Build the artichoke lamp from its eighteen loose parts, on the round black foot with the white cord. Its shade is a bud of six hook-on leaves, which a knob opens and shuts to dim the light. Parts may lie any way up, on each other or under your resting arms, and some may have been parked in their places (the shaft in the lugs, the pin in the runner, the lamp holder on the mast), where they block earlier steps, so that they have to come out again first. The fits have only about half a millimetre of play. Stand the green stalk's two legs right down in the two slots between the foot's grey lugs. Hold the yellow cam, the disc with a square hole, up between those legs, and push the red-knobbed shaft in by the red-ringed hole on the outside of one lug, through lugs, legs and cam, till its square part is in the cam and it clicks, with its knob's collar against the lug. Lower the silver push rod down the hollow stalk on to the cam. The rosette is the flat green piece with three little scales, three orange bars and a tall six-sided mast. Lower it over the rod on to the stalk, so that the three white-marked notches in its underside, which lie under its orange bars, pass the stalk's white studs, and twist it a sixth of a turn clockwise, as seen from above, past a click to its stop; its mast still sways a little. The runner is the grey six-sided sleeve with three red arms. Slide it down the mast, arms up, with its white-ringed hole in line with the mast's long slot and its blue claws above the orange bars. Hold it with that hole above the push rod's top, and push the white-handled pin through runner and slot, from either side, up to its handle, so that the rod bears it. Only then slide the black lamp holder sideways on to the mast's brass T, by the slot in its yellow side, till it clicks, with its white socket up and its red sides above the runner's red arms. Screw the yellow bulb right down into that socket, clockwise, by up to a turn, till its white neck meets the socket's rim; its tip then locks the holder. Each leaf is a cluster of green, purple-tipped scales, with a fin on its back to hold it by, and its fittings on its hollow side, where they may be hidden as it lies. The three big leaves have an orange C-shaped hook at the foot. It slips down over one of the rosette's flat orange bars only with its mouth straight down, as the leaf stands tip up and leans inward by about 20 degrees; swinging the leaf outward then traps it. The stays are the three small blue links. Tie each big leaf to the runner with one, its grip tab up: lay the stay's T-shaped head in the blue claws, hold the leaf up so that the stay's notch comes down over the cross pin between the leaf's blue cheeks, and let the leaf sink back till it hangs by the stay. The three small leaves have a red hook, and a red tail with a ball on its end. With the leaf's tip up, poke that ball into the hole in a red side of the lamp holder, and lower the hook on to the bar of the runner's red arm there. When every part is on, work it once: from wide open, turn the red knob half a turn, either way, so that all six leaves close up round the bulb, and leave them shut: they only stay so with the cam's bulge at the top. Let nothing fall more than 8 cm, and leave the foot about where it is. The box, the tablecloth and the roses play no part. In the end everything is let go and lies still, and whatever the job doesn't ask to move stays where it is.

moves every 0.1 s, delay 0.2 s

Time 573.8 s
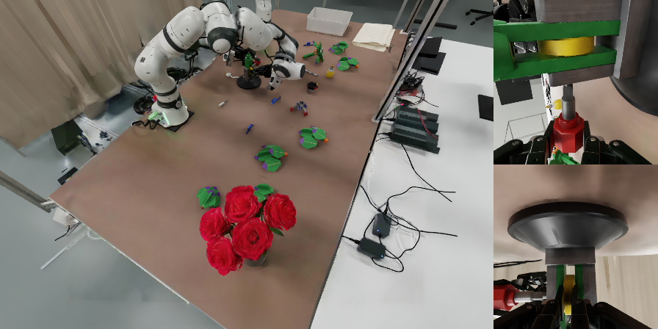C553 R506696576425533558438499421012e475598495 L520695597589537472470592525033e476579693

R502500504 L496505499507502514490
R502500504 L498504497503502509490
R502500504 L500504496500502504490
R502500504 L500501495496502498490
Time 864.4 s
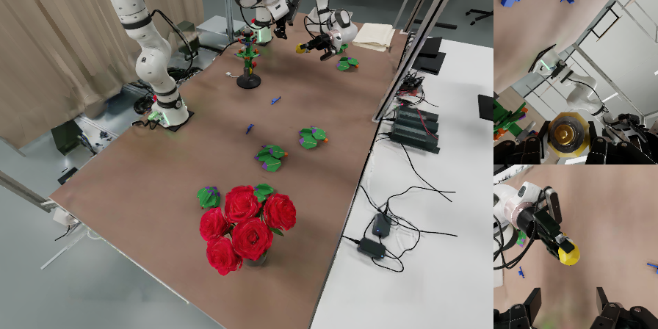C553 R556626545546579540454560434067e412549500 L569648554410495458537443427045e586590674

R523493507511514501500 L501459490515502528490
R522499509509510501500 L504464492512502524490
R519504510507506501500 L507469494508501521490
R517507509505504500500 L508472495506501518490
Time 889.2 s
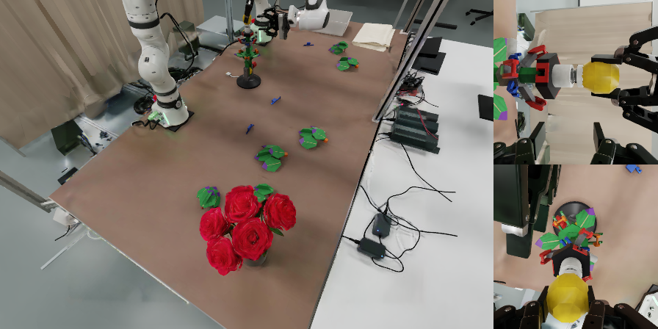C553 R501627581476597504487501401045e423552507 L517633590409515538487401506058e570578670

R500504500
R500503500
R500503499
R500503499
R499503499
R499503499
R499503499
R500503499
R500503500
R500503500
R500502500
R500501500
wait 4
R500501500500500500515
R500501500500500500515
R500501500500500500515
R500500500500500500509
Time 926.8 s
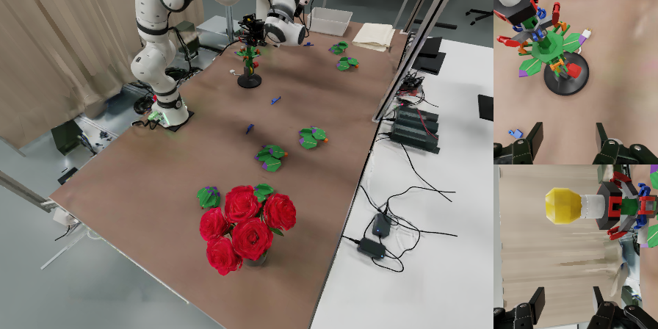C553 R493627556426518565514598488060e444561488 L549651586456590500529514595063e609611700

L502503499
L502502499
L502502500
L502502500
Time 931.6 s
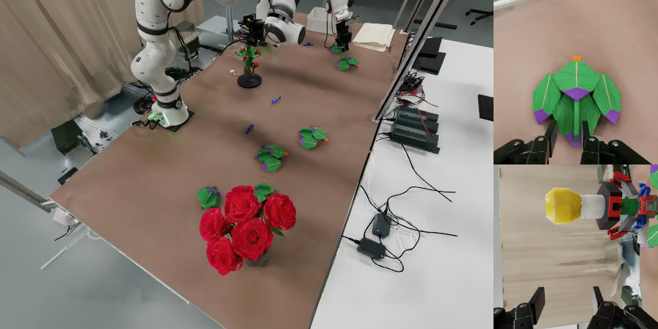C553 R493627556426518565514598488060e444561488 L667698632529586458419499442031e600595754

L496500494
L496500494
L496500494
L496500494
L495500494
L496500495
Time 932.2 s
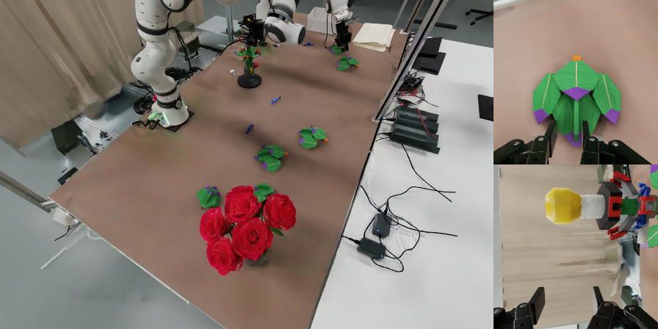C553 R493627556426518565514598488060e444561488 L667698632529586458418499442031e600595753

L498500497
hold
hold
hold
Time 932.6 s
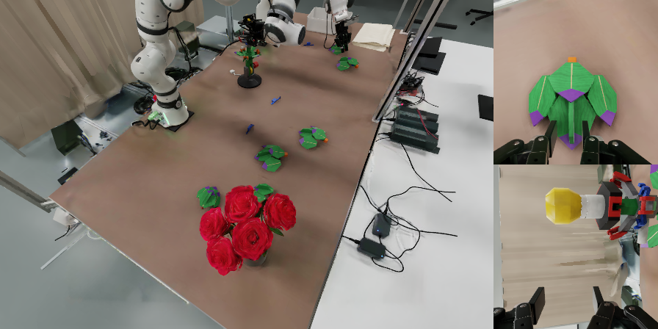C553 R493627556426518565514598488060e444561488 L666698631530586458418500442031e600594752

hold
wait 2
L502508496
L504515493
L507520490
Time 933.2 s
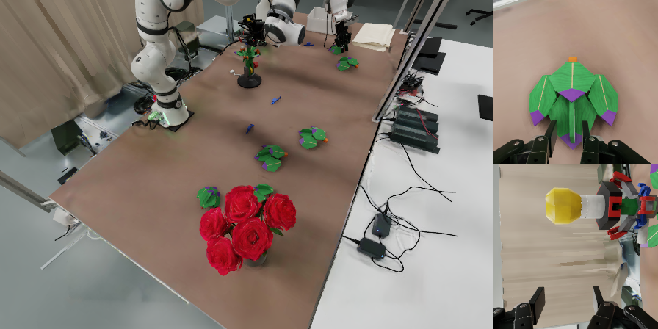C553 R493627556426518565514598488060e444561488 L666699631530586459418501442031e600594751

L510520487
L511516486
L511514485
L510514486497500501500
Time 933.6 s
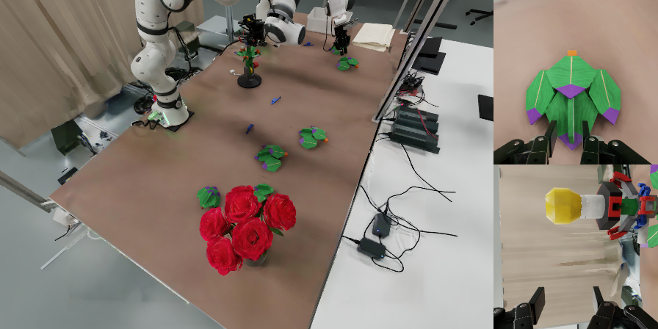C553 R493627556426518565514598488060e444561488 L666703630530587461418503442031e602595749

L509514487497500502500
L507512489496500502500
L506512489496500502500
L506513489497500502500
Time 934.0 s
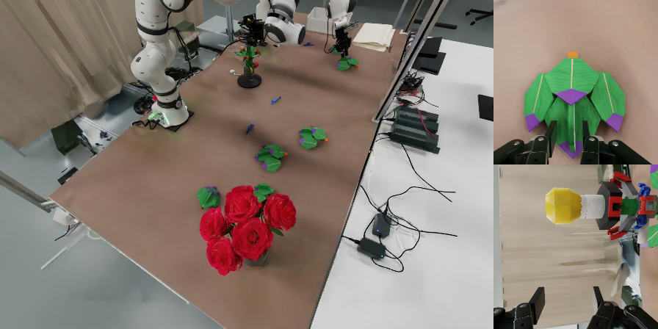C553 R493627556426518565514598488060e444561488 L668706628531587461419503442031e603597746

L506514488497500502500
L506514488497500501500
L505512488497500501500
L504510490497500502500
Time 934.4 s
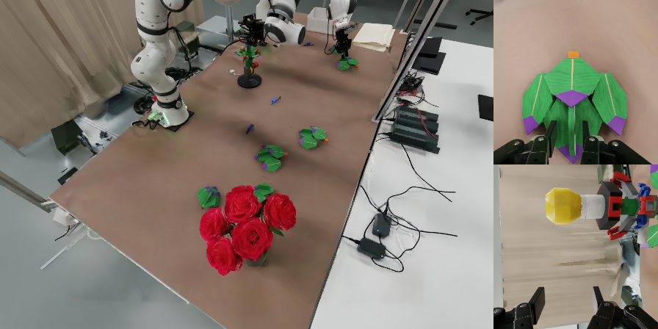C553 R493627556426518565514598488060e444561488 L669707628531587461419503442031e604598746

L504508491497500502500
L504507492497500502500
L503507493497501502500
L503507493497501502500
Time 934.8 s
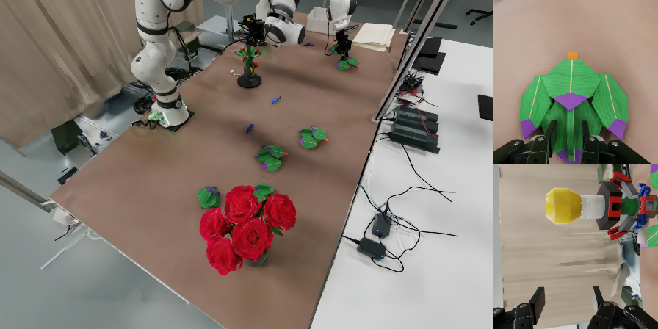C553 R493627556426518565514598488060e444561488 L669708627531587461419503442031e605600745

L502507493497501502500
L502507493497501502500
L502507493497501502500
L502507493497501502500
L502507493497501502500
L501507493497501502500
L500506493
L500504495
L500501496
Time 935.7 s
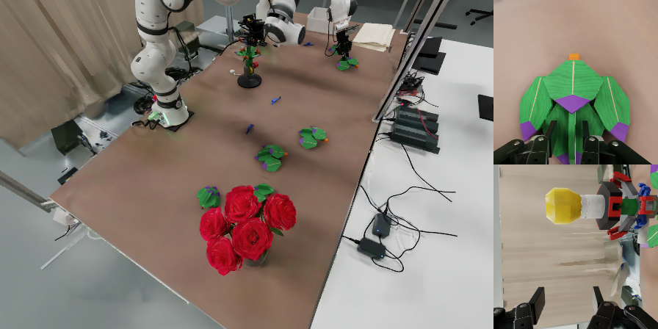C553 R493627556426518565514598488060e444561488 L670710626530586459419500441031e606602746

L500499497
L500498498
L499498498
L499498498
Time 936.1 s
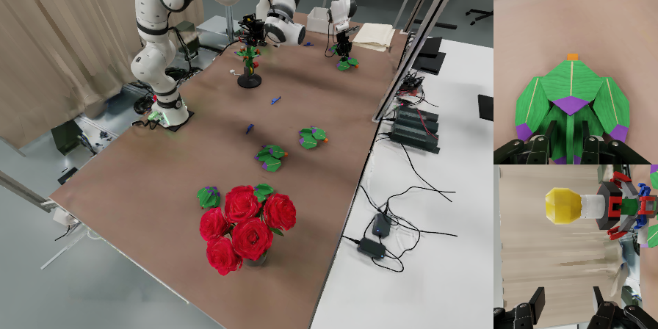C553 R493627556426518565514598488060e444561488 L670710625530586458419499442031e606604746

L499498499
L499498499
L499499499
L499499499
L499499499
L499499499
L499499499
L499499499
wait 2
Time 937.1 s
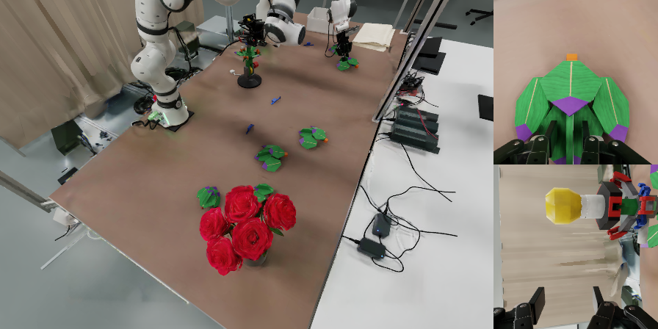C553 R493627556426518565514598488060e444561488 L670710625529586458418500442031e606604746

hold
hold
L499500501501500500469
L499500501501500500469
L499500501501500500471
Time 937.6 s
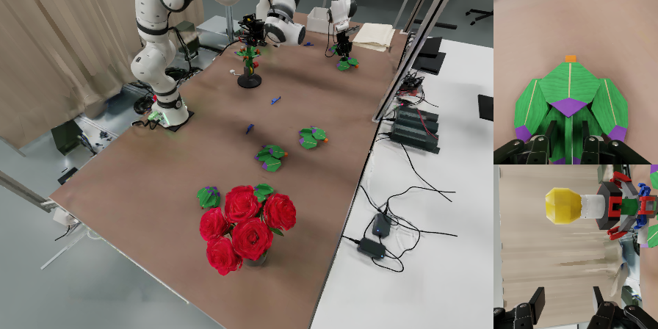C553 R493627556426518565514598488060e444561488 L670710625530586458418500442030e606604746

L499501501501500500488
L500501502501500500493
L500501501501499500493
L500501501501499500493
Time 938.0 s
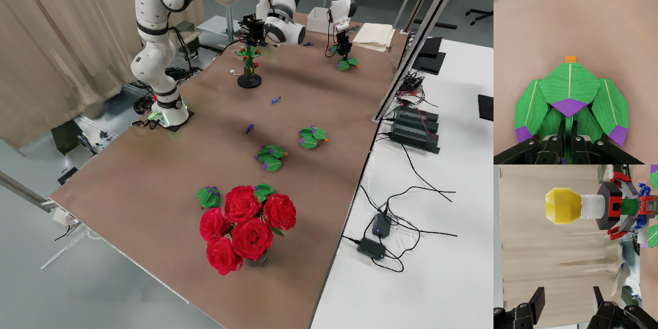C553 R493627556426518565514598488060e444561488 L670710625530586458418500443008e606604746

hold
hold
hold
hold
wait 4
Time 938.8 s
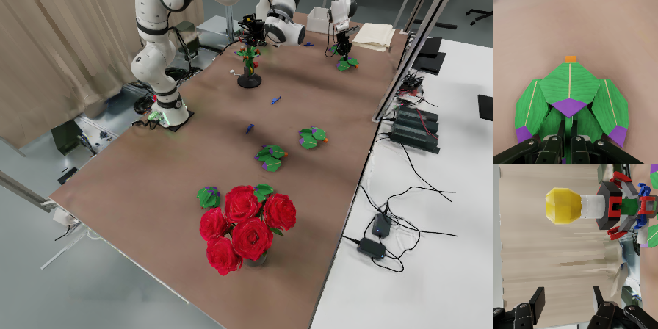C553 R493627556426518565514598488060e444561488 L670710625530586458418501443008e606604746

hold
hold
hold
hold
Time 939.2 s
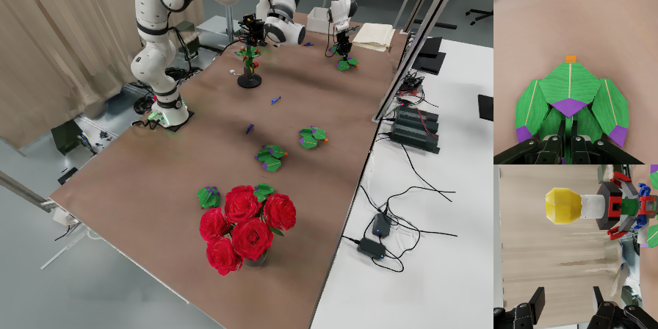C553 R493627556426518565514598488060e444561488 L670710625530586459418500442008e606603746

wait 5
R501504502500501500500 L499493501
R502508503501502500500 L500485501
R505515505501504501500 L504470493
R508521507502506500500 L508456484
R511531509502509500500 L515444465500501499493
R513538511503511500500 L520439450501502497493
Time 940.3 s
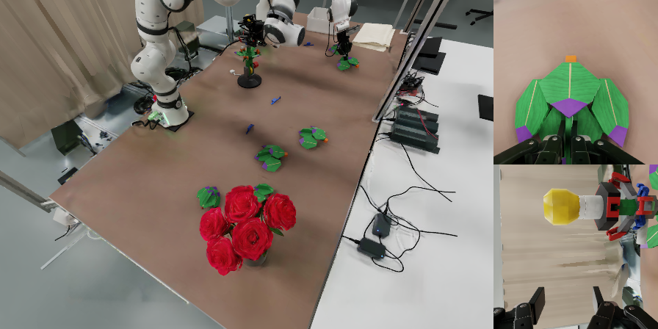C553 R493628557428518567513598488060e444561488 L670706623530586459419499441008e607603744

R514544510503512500500 L513440436503501500493
R514547510503513500500 L504444426505500502493
R514546508502512500500 L475463437511497509493e498475435
R513544506502511500500 L452480454516494515493e493472437
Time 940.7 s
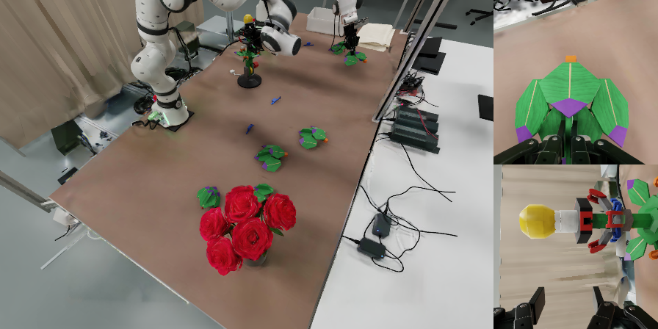C553 R497640560438517576512598487060e445562488 L672689605528588462421499439008e607599733

R511539505501510500500 L434495486521489519493
R510536504501509500500 L428502511524484520493
R509532503501508499500 L426498529524481519493
R508529502500507499500 L426493537523479519493
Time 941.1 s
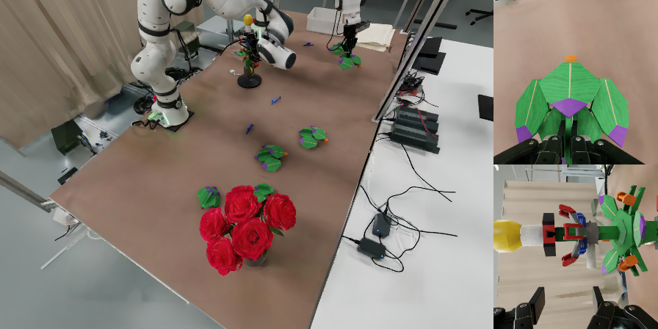C553 R499651560446517582509599486060e447563487 L651690598512598486429499430008e606594718

R507525502500506499500 L423482537520478518493
R506521502500505499500 L420475536519478517493e474461492
R506519502501504499500 L419466531516478515493e472458495
R505518502501503498500 L420460527515478514493
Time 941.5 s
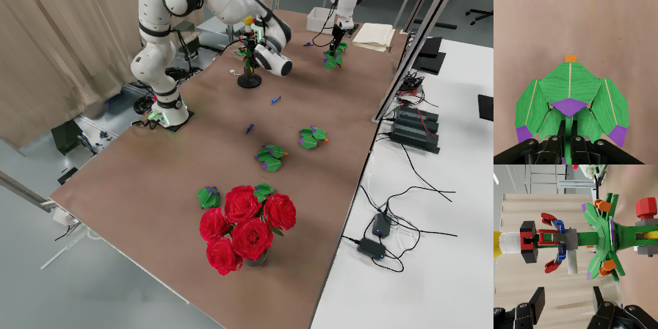C553 R500656560450518585508598484060e448564486 L630688607494599508445503416008e602587713

R505515502501502498500 L420455517512478513493
R505512502 L420454509510478513493
R504509503 L420456496506478514493
R504508503 L422457487503478515493e479475503
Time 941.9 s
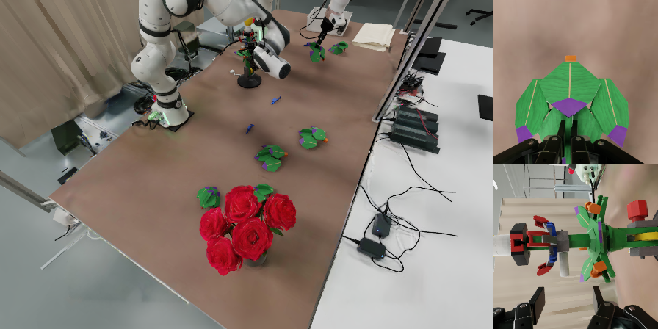C553 R500658560452519586508598483060e448564486 L605677613475595520466511407008e597580712

R504508503 L425457478500478516493e481478503
R504508503 L428456472498479516493
R504508503 L433452466496480516493
R503507502 L435449463494481516493
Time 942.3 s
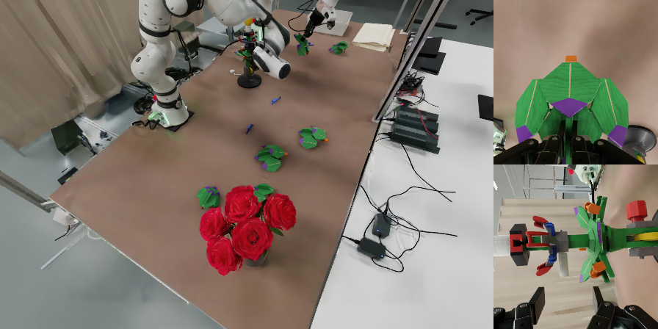C553 R501658560452519586509598483060e448564486 L581664607456588517486512402008e593575711

R502505502 L437445463493482517493
R502503502 L439442463493483517493e487486508
R502501502 L442438465492484518493e488487509
R502499502 L445436466492485518493
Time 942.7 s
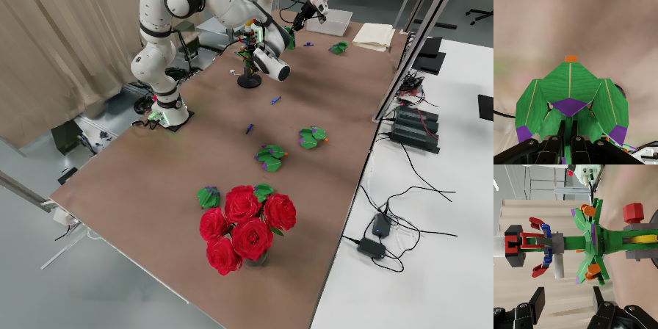C553 R501660560453518586509598484060e449565486 L560648597439579506502509400008e591573711

R502499502 L448434468492486518493
R502499501 L448432469492487519493
R502499501 L450453473491488521493
R502499501 L451474477490489522493
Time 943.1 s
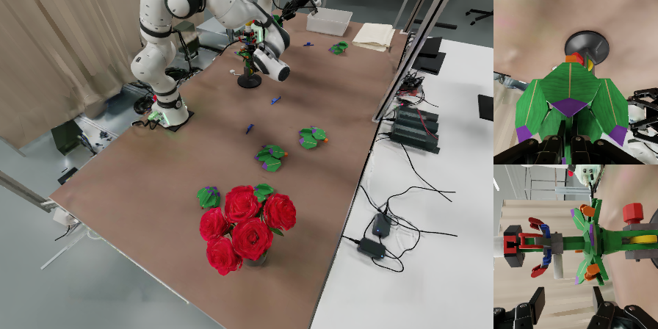C553 R501660560453518586509598484060e449565486 L541629588426567494513506401008e590572712

R502499501 L467509488492492518493
R502499501 L481532498493495514493
R502499501 L489538502494497510493e515515507
R502499501 L492537501494497508493e512512504
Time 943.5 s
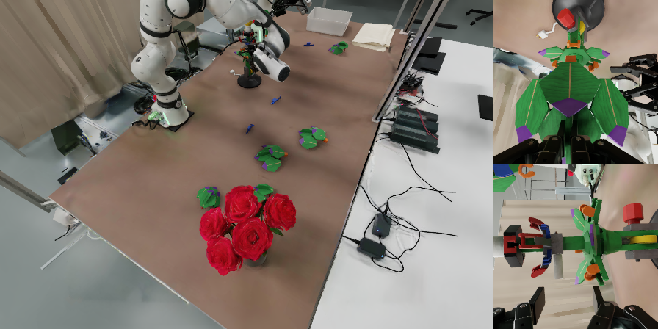C553 R501660560453518586509598484060e449565486 L528630585419557487519505402008e591573713

R502499501 L486522495494497506493
L480509489493497504493
L479498485493497503493
L481494484494497503493
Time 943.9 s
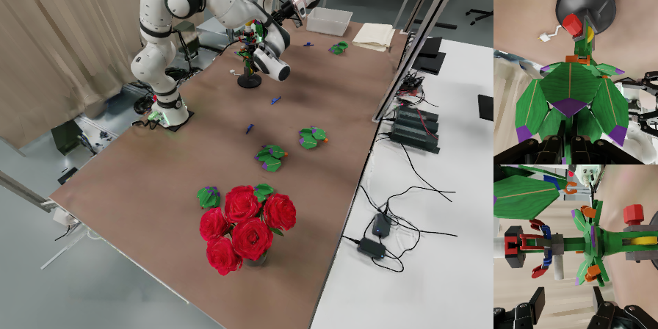C553 R502660561453519586510598484060e449565486 L524642588416553487519506402008e594576712

L488492485494497503493
L496491487494497503493
L501492488495496502493
L503492489495496502493
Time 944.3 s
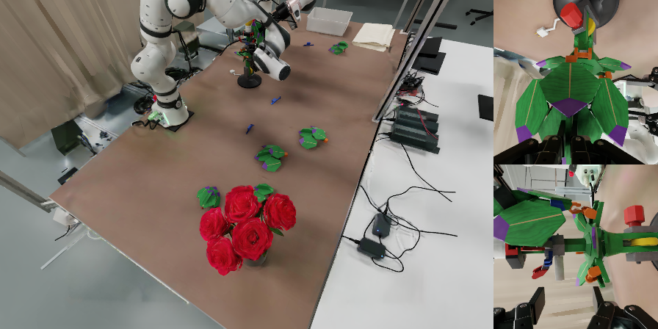C553 R502660561453519586510598484060e449565486 L519642587416553487518505402008e594576711

L503492489495496502493
L503492489495496502493
L503492489495496502493
L503492489495496502493
L502493492495498502493
L502496496497499501493
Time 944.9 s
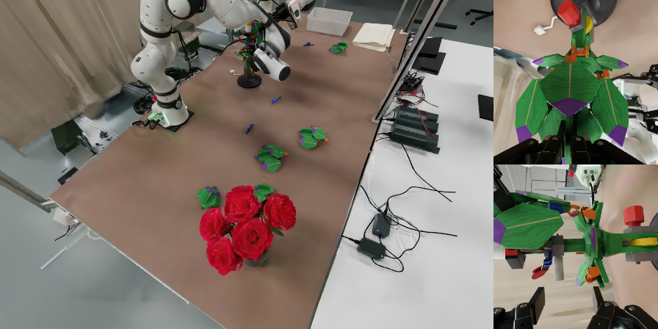C553 R502660561453518586510598484060e450565485 L519641585416552484521504402008e594576711

L501498499
L502499500
L502499500
hold
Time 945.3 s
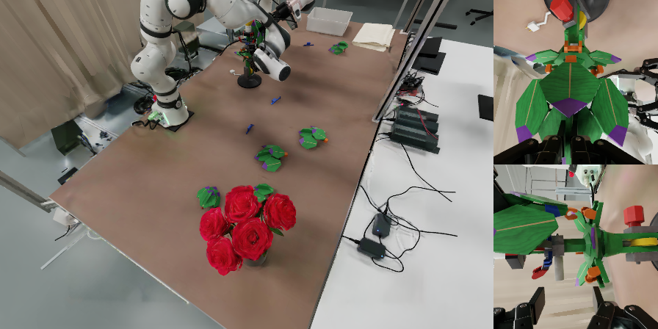C553 R502660561453518586510598484060e450565485 L519640584415550483521502402008e594576711

L502499500
hold
hold
hold
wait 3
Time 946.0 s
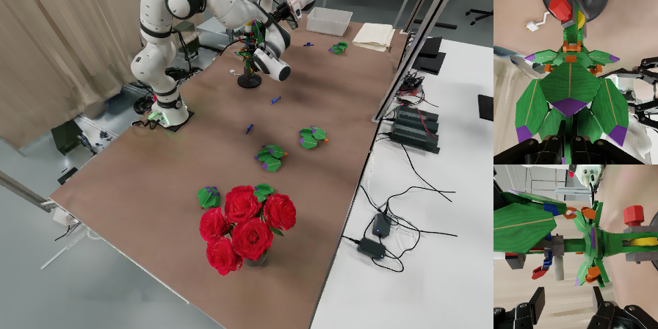C553 R502660561453518586509598484060e450565485 L520640584415550482521501402008e594576711

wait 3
L501502500499500500493
L501504500
L501505501499501500493
L502506501499502501493
L502505500
L502505500
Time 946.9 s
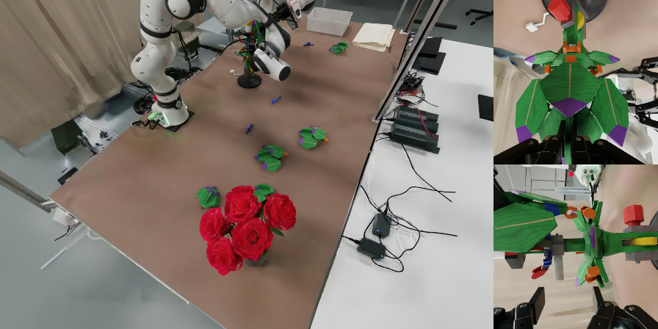C553 R502660561453518586510598484060e450565485 L520641584415550482521500402008e594576711

L501504500
L500503500
L500503500
L500502500
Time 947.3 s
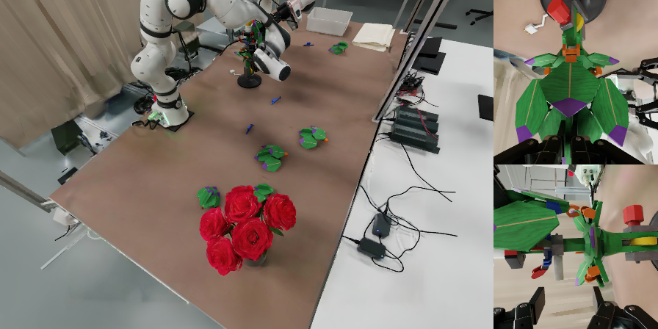C553 R502660561453519586510598484060e450565485 L520641584415550482521500402008e594576711

L500502500
hold
L498500500
L497499500
L497499500
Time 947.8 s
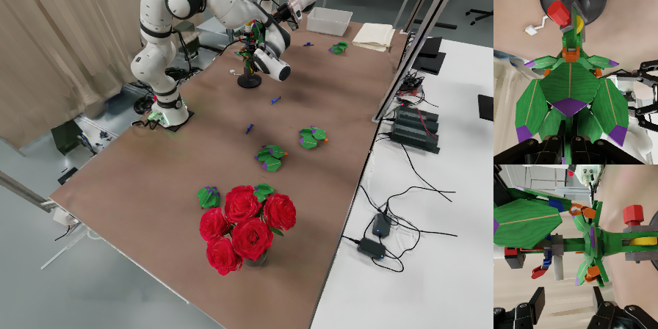C553 R502660561453519586510598484060e450565485 L521642584416550482521500402008e594576711

L498499499
L499498499
L500498499
L500498499
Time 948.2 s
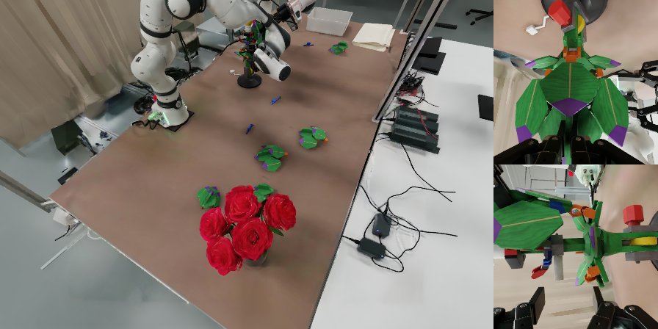C553 R502660561453519586510598484060e450565485 L520642585415550483520500402008e594576711

L500498499
L500498499
L500498499
L500498498
L500498498
L501498498
L501499498
L502499499
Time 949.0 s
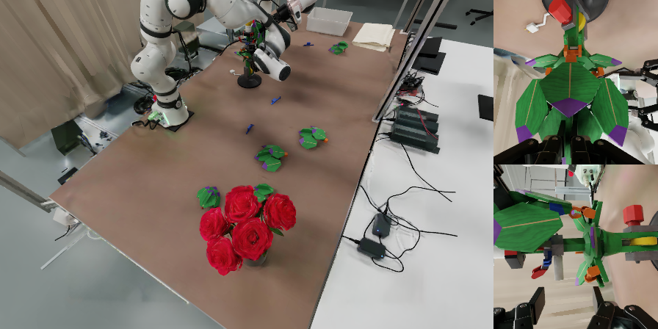C553 R502660561453519586510598484060e450565485 L520642585414549483520500402008e595577711

L502499499
L502499499
L502499499
L502499499
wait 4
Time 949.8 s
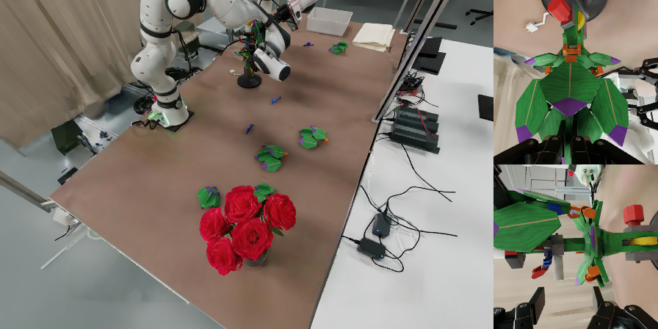C553 R502660561453518586510598484060e450565485 L520642584414549483520500402008e595577711

hold
hold
hold
hold
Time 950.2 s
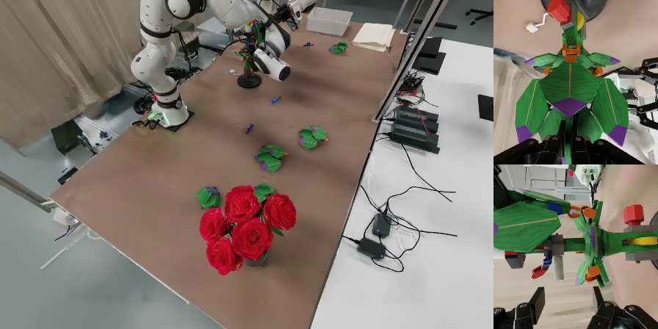C553 R502660561453518586510598484060e450565485 L520642584415549483519500402008e595577711

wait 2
L500502500
L500504500
L500505500
L500507500
L500507500
L499507500
L499506499
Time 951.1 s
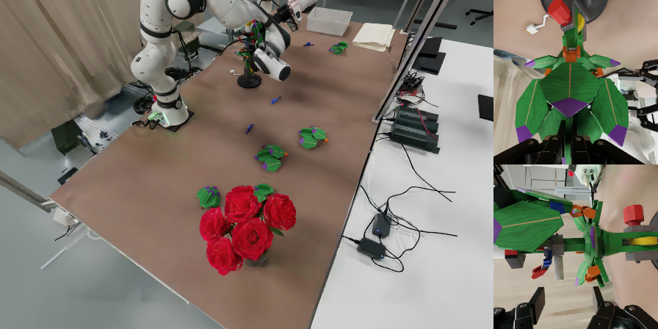C553 R502660561453518586510598484060e450565485 L520643584415549483519500402008e595577710

L499505499
L499504499
L500503499
L500503499
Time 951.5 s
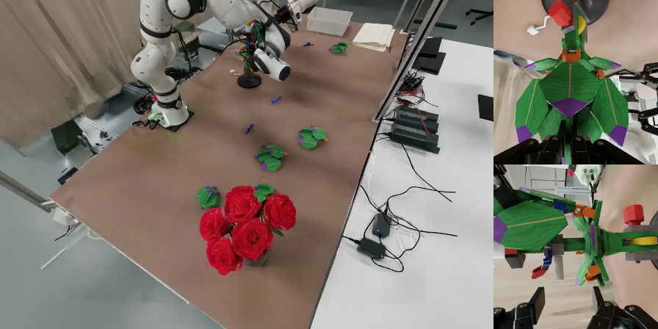C553 R502660561453518586510598484060e450565485 L520644585415550484519501402008e595578710

L500502499
L500502499
L500502499
L500502499
L500502499
L500502499
L500502499
L500502499
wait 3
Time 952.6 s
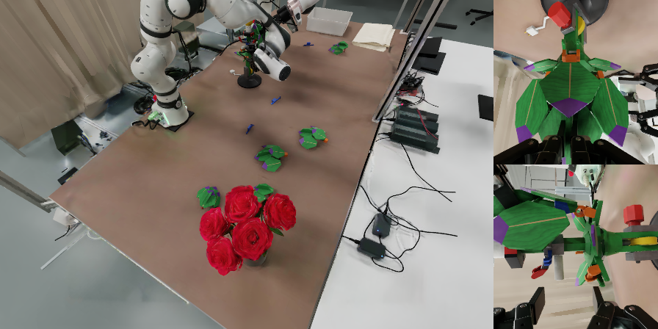C553 R502660561453518586510598484060e450565485 L520644584415550483520501402008e595578710

L499502501
L499504501
L499505501
L499506501
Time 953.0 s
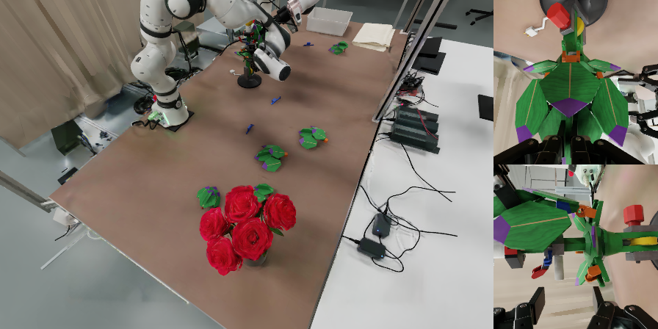C553 R502660561453519586510598484060e449565485 L520645584415550483520500402008e595578710

L499505501
L499504501
L499503500
L499503500
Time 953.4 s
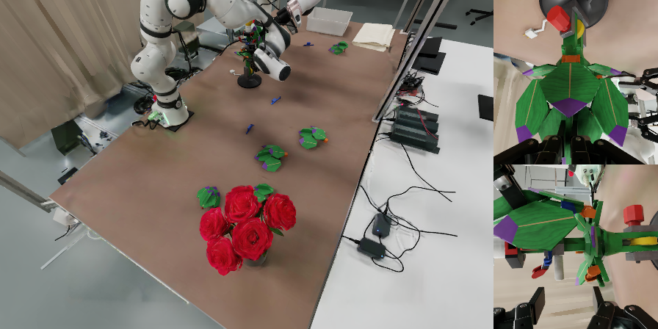C553 R502660561453519586510598484060e449565485 L520647584415550483520500402008e595578709

L499502500
L499502500
L499502501
L499502501
L499502501
L499502501
L499502501
L499502501
L499502501
L499502501
L499502501
L499502500
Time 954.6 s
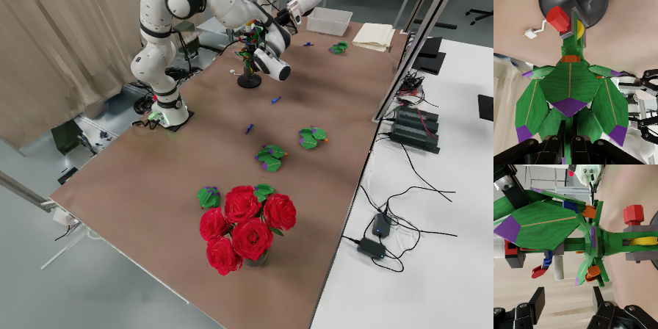C553 R502660561453519586510598484060e449565485 L520647584415549483520500402008e597580710

L499502501
L505502502498500507493
L511502503497500514493
L516503504496500521493
L520504505495500526493
L521506506495500528493
L521508506495500528493
